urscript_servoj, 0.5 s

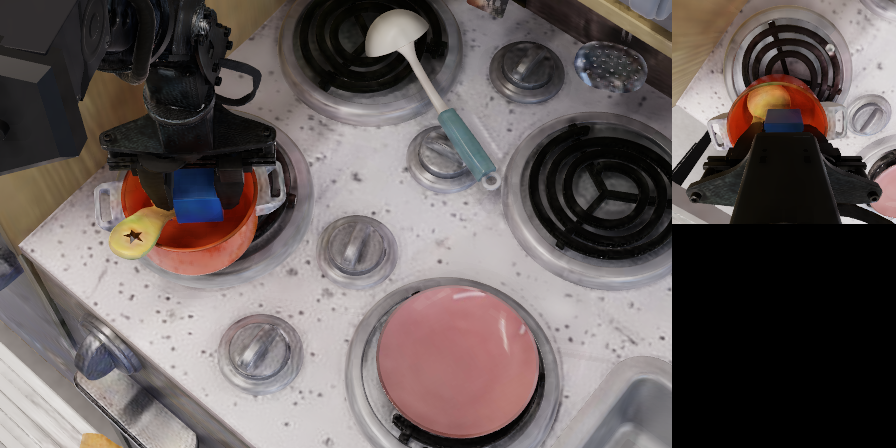R joints 30 14 36 2 38 -15, 238 135 74, 0 1 -100, 68 -73 -1, 29. Camera 32 -158 667, 36 31 -88, 66 -75 0
servoj([0.5292, 0.2441, 0.6210, 0.0342, 0.6611, -0.2559])
rq_move(122)

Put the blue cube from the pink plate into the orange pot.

rq_move(54)
